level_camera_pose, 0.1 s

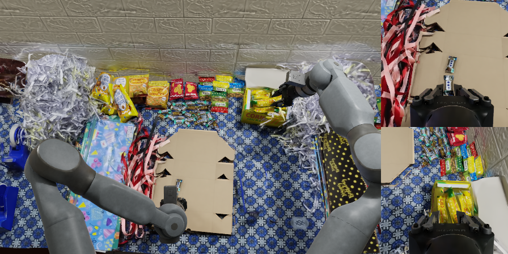R 305 1079 630, -34 91 25, 19 -19 96, 35. L -80 1180 266, -1 91 42, 100 0 2, 22. Camera 1262, -2 90 43, 100 2 0
R576770408466591525519481596035 L480795317499591542600500502022

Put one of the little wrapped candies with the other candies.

R573770402468590528527481594036 L480794321500590543600500500020
